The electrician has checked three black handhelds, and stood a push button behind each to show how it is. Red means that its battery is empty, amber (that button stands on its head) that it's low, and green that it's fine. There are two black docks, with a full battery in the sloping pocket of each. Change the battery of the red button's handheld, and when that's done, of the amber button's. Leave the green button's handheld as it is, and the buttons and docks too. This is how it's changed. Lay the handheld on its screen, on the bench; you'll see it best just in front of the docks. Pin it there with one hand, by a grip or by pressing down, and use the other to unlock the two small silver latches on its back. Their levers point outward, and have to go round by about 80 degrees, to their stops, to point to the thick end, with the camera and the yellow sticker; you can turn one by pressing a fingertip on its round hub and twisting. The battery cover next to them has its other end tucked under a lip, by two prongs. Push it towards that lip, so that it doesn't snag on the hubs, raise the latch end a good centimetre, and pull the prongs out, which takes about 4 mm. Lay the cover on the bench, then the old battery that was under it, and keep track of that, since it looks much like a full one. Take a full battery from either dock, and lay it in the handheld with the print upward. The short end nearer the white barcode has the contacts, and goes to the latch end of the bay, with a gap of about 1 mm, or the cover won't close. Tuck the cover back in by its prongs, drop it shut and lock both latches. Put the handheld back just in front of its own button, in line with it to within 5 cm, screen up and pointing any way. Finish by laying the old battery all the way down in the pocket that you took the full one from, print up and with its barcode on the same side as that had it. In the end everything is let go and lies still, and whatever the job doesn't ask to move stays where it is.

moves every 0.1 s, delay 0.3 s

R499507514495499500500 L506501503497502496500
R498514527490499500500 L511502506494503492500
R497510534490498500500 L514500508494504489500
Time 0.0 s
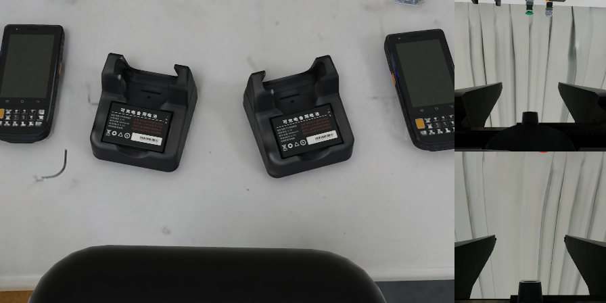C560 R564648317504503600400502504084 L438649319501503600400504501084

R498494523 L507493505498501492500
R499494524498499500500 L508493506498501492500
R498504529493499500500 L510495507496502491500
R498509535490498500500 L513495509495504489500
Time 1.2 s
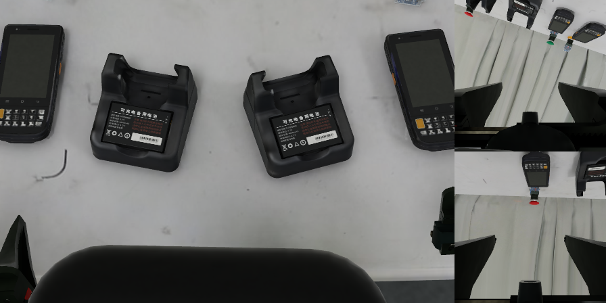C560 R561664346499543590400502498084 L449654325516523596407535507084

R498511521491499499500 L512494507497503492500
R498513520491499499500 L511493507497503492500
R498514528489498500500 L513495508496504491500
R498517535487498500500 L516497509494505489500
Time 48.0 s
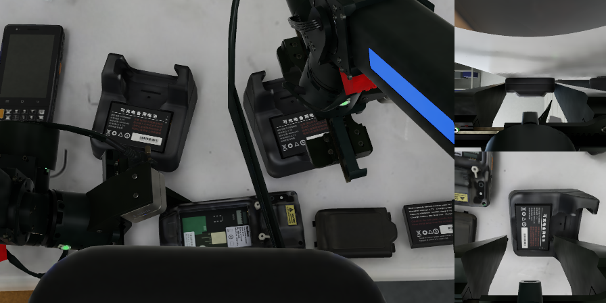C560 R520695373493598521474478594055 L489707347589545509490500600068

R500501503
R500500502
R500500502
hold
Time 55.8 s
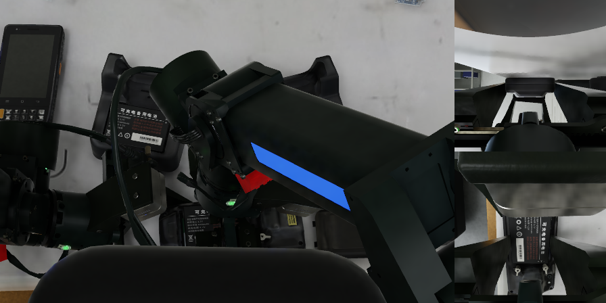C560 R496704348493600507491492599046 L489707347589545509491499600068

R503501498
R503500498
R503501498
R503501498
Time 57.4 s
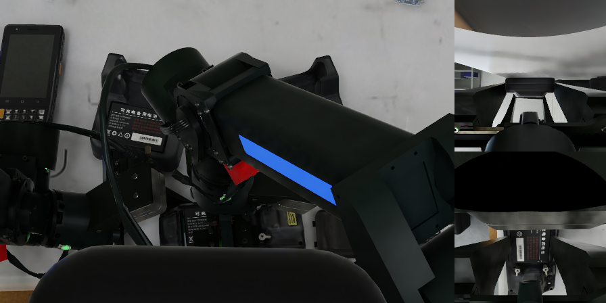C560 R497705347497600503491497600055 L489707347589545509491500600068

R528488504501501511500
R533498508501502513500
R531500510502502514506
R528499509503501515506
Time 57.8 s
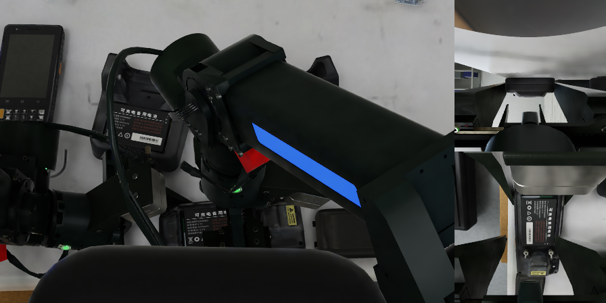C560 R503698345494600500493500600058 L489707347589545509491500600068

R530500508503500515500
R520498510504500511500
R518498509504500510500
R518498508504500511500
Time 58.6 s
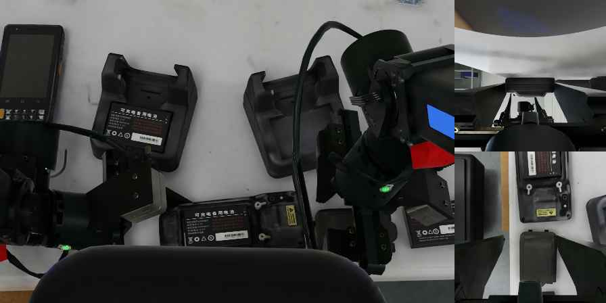C560 R526701346468595496500504600063 L489707347589545509491500600068

R503505508504499503500
R501507507504500502500
R501506507504500502500
R501506508504500502500
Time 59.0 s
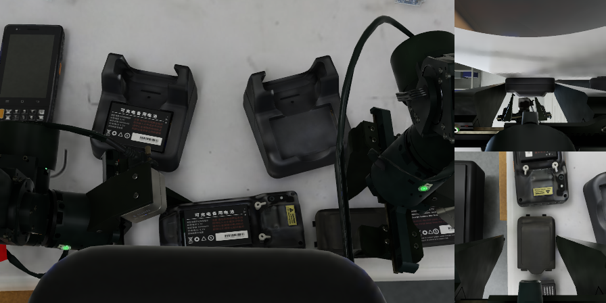C560 R529702347463593496499503600063 L489707347589545509491500600068

R501507508503500501500
R501506507503500501500
R500502507504500501500
R500499508504500501500
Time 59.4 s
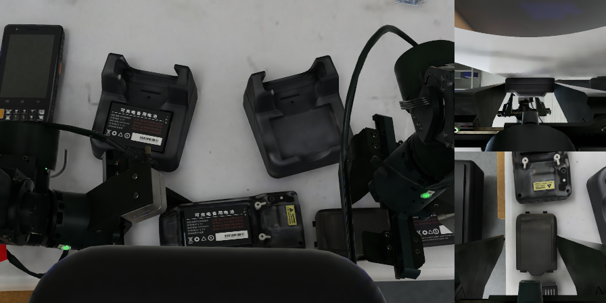C560 R529705347462593496499504600063 L489707347589545509491500600068

R500499508504500501500
R500498508504499501500
R500498508504500501500
R500498506503500501500
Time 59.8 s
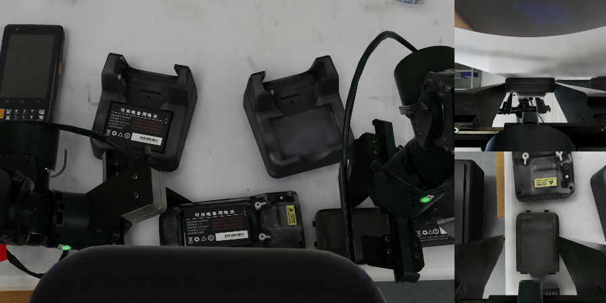C560 R530706346462593496499504600063 L489707347589545509491500600068

R500499504
R500499502
hold
hold
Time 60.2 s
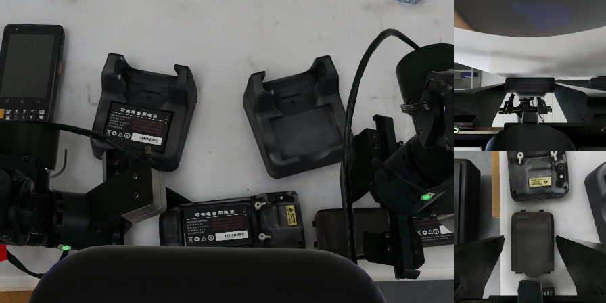C560 R530706348462592499499501600063 L489707347589545509491500600068

hold
R501504500
R502508501
R501511501
R499511499
R498507499
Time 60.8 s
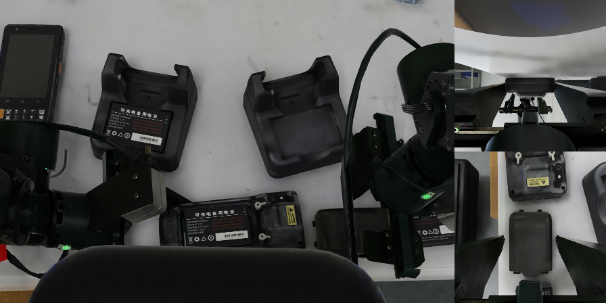C560 R530706349461592500499499600063 L489707347589545509491500600068

R499504499
R500503499
R500503498
R499503498499500500460
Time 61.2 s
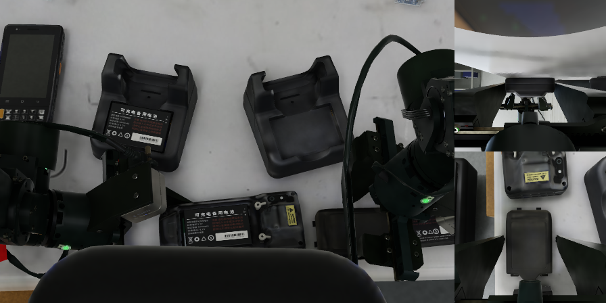C560 R530709349461592500499499600063 L489707347589545509491500600068

R499503498499500500460
R500502499499500500460
R500502499499500500460
R500501499499500500460
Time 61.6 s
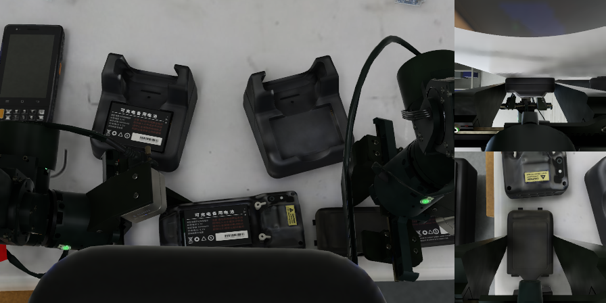C560 R530709349461592500499499600055 L489707347589545509491500600068

R500497496500498492490
R499493494500497484490
R499485496500496477490
R501478500500496476490
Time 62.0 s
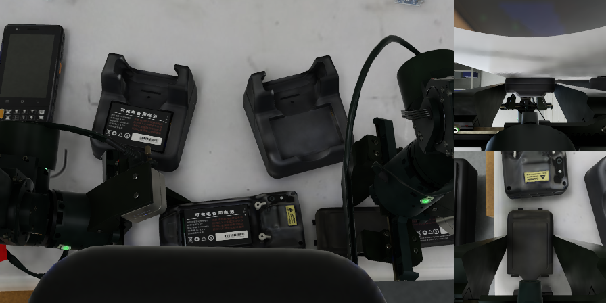C560 R530709349462593500499499600055 L489707347589545509491500600068

R503472505501497477490
R503470506501497478490
R504480502500499485490
R504490499500500493490
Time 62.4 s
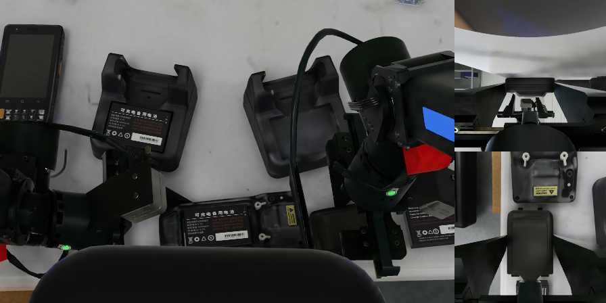C560 R528703349489599499491500600055 L489707347589545509491500600068

R505497498
R505497501
R504497501
R503496501
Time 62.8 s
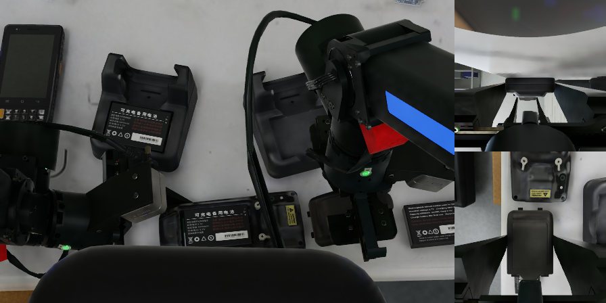C560 R528699349500600499489501599055 L489707347589545509491500600068

R502497501
R501497501
R501497501
R500498501
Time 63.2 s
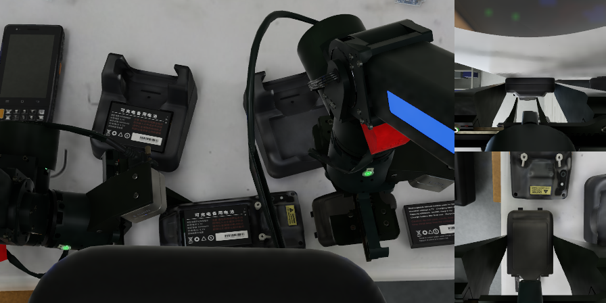C560 R529699349501600499489501599055 L489707347589545509491500600068

hold
hold
hold
R489493497
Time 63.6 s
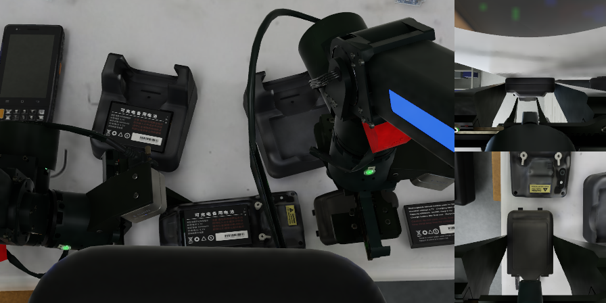C560 R529698349502600500490500599055 L489707347589545509491500600068

R477486495
R466488496
R461494498
R468500498
R468503497
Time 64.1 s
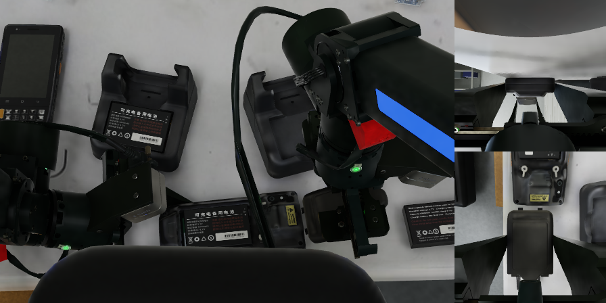C560 R522694349502600501489499599055 L489707347589545509491500600068

R466502498
R468502499
R472503497
R479503498
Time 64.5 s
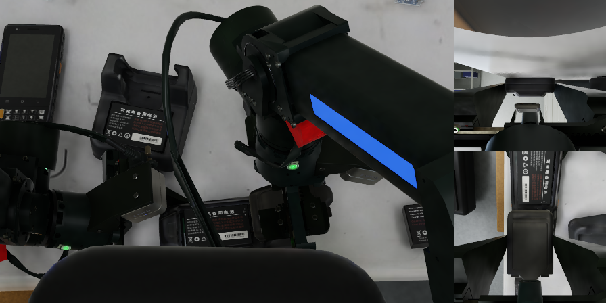C560 R508693349501600502489499599055 L489707347589545509491500600068

R483504498
R487504498
R489504498
R490504498
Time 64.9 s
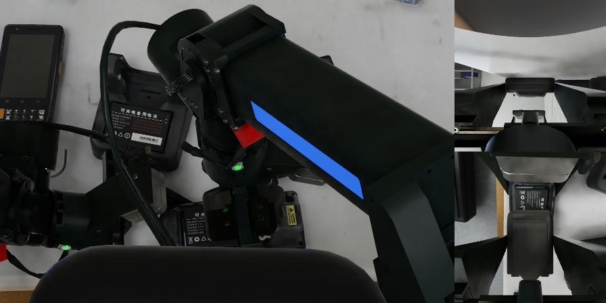C560 R499693348501600501489499599055 L489707347589545509491500600068

R492504498
R495507498
R498509498
R498511498
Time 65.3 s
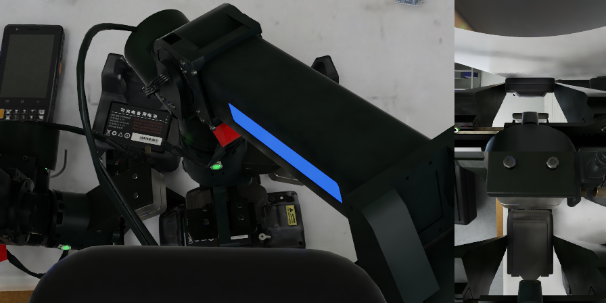C560 R495693348501600501490499599055 L489707347589545509491500600068

R498510499
R499508498
R500506498
R500505499
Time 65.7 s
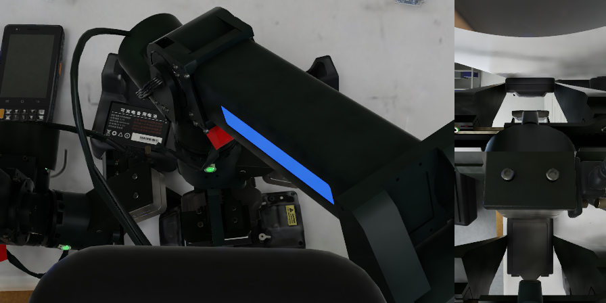C560 R494695348502600501490499599055 L489707347589545509491500600068

R499504499
R499504499
R499503499
R499502499
hold
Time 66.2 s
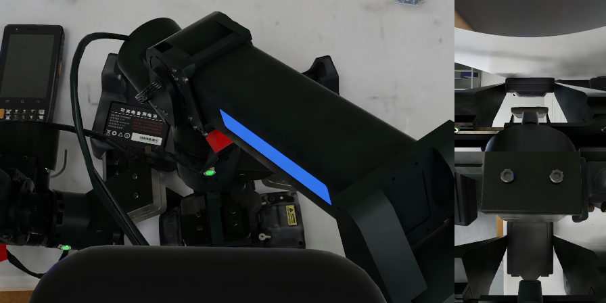C560 R494696348502600500490500599055 L489707347589545509491500600068

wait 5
R500504500
R500509500
R500508500
R500505501
R499503501
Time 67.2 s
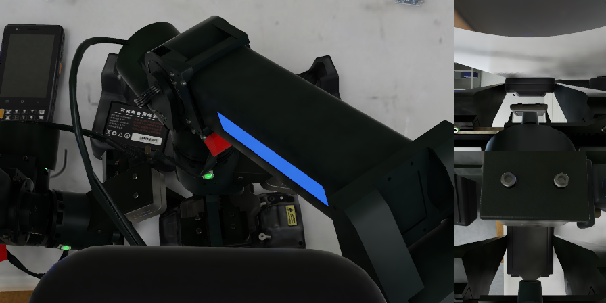C560 R494698348502600500490500599055 L489707347589545509491500600068

R499504501
R499503500
R499503500
R499502500
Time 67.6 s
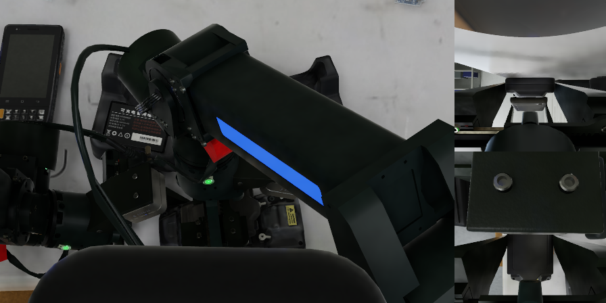C560 R494699348502600501490500599055 L489707347589545509491500600068

R498501500
R498500501
R498500501
R499501502
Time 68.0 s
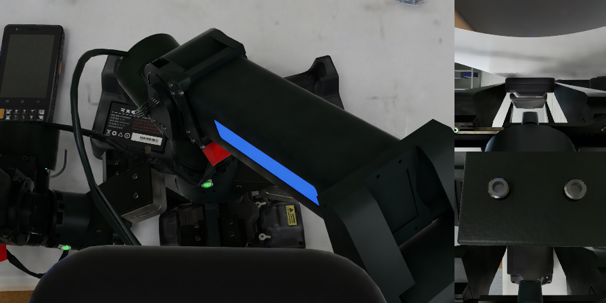C560 R494701348502600500490500599055 L489707347589545509491500600068

R499501502500500501490
R499501502
R499501502500500502490
R498502501500500504490
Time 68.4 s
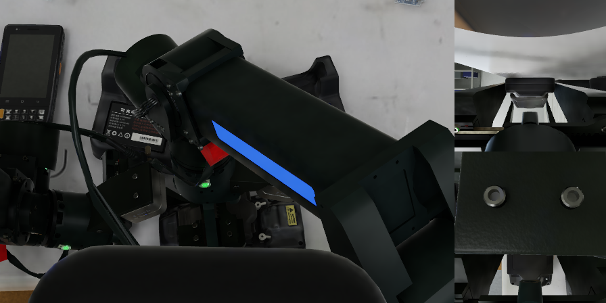C560 R493701348502600500490500599055 L489707347589545509491500600068

R498502500500500506490
R497503500500500508490
R497503500500500508490
R497503500499499511490
R498504501499499515490
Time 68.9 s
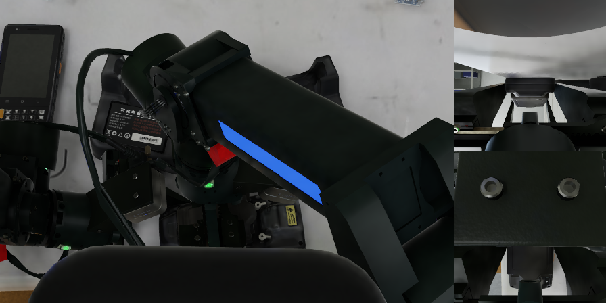C560 R493701348497600500491500600055 L489707347589545509491500600068

R497504500499499516490
R498504500499498516490
R499504501500498512490
R499503500500498510490
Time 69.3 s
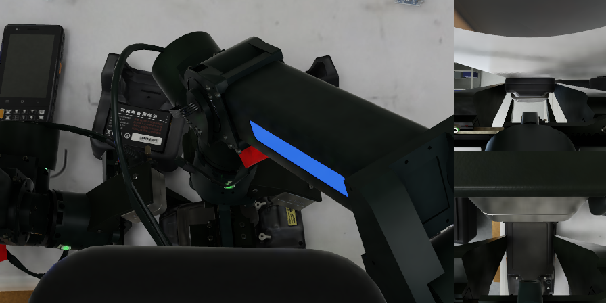C560 R493702348481598498492500600055 L489707347589545509491500600068

R501503500500499507490
R502502500500499505490
R502502500
R502501500
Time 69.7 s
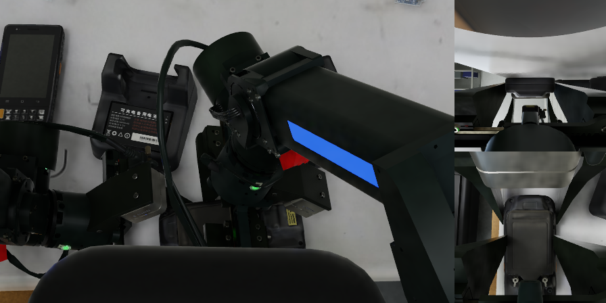C560 R493703348468595497491500600055 L489707347589545509491500600068

R502501500
R502501500
hold
R502501500
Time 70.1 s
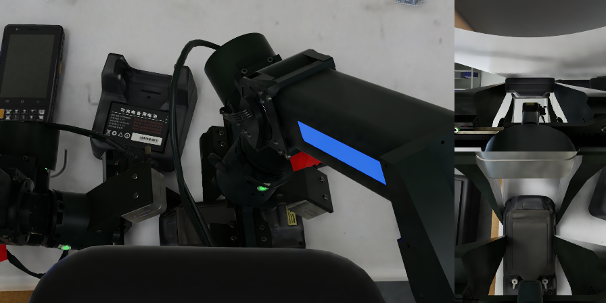C560 R493703348465594497491500600055 L489707347589545509491500600068

hold
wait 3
R501500499500500500514
R501500499500500500512
R502491499500500500510
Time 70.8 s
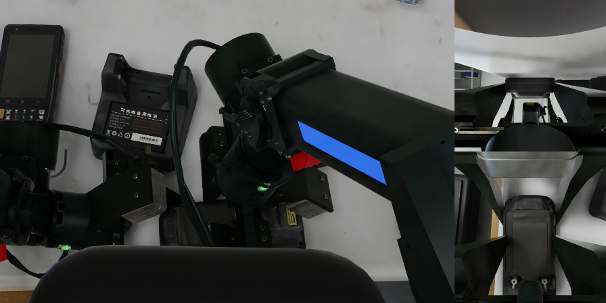C560 R493704348465594497490500600055 L489707347589545509491500600068

R499479502
R503478501502494499500
R506481501503488498500
R511488500504483496500
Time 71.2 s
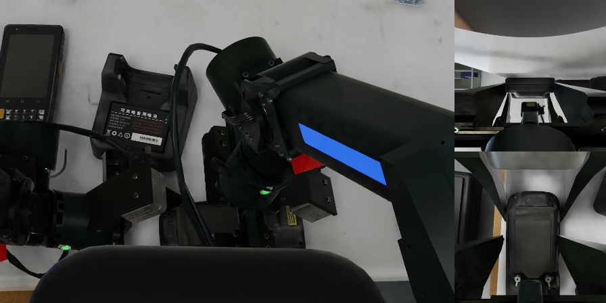C560 R495703347467594496490501600065 L489707347589545509491500600068

R513491499504481495500
R513492500505480495500
R513492501505480496500
R513493503505480496484
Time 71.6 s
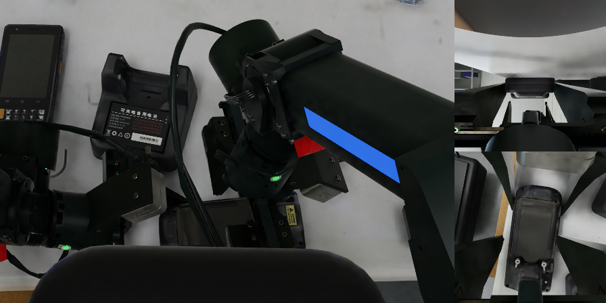C560 R499699347474596494473499596065 L489707347589545509491500600068

R513493505505480496484
R513493505505480495478
R513495505505480495486
R513496505505480495480
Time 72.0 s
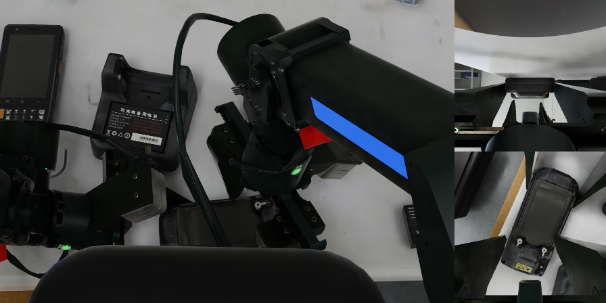C560 R505698347482598493450497586051 L489707347589545509491500600068

R513496505505481495486
R508496505503488498492
R507496505503489498486
R507495505503488498487
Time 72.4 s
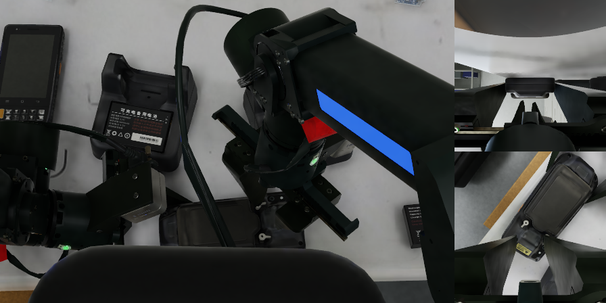C560 R510698348492600495430498571026 L489707347589545509491500600068

R507495505504488498493
R503495504503492500500
R503495504503493500487
R503495505504492499487
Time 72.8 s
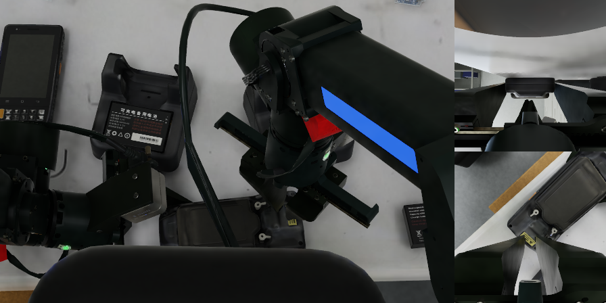C560 R514698349497600496420500561013 L489707347589545509491500600068

R505495506504490499500
R504495507504490499500
R502496506503494500500
R499495505503498501500
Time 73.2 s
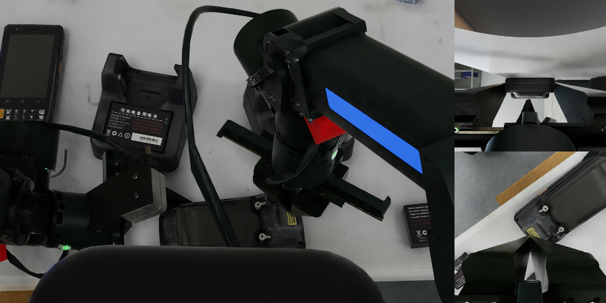C560 R516698349500600497415502552000 L489707347589545509491500600068

R497495504502500502500
R497495504502500502500
R497495504502500502500
R496495505502500503500
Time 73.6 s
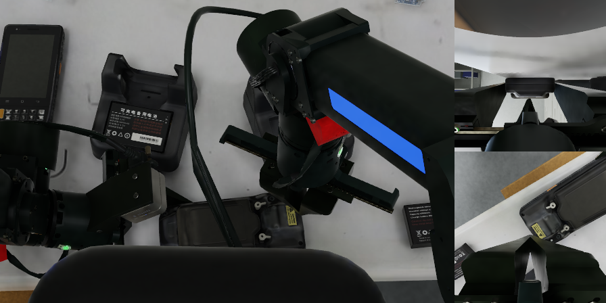C560 R518698349502600498412503548000 L489707347589545509491500600068

R497496504
R497498502
R498498501
R498499501
hold
